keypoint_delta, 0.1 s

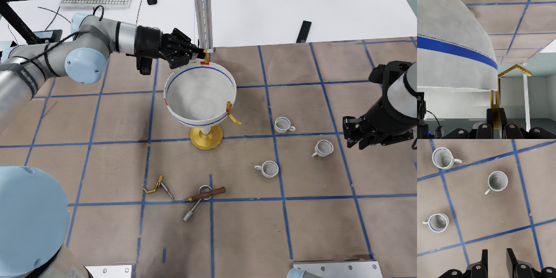R 325 521 223, 0 100 -1, 97 0 -23, 24. L -49 489 495, 95 32 0, 0 0 100, 10. Camera 814, -5 91 42, 100 5 0

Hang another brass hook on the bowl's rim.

R500500500504500499495500501 L499502499500499492500500511
